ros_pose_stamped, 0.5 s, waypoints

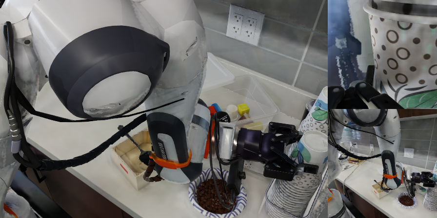R 505 -386 241, 37 -93 10, 93 37 0, 75. Camera -32 -404 797, 56 45 -70, 63 -78 0
pose: {position: {x: 0.5052, y: -0.3864, z: 0.2406}, orientation: {x: 0.379, y: 0.554, z: -0.416, w: 0.613}}
gripper: {position: 0.0752}

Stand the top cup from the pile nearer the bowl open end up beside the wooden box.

pose: {position: {x: 0.5044, y: -0.3860, z: 0.2175}, orientation: {x: 0.379, y: 0.554, z: -0.416, w: 0.614}}
gripper: {position: 0.0759}
